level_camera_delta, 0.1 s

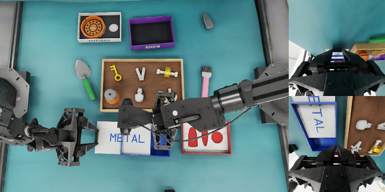R 52 627 43, -1 100 -1, 5 1 100, 3. L -156 625 1, 51 86 -3, 3 1 100, 34. Camera 673, 0 98 20, 100 0 0

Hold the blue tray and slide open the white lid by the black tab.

R502501499500500500497 L478502500501501501466
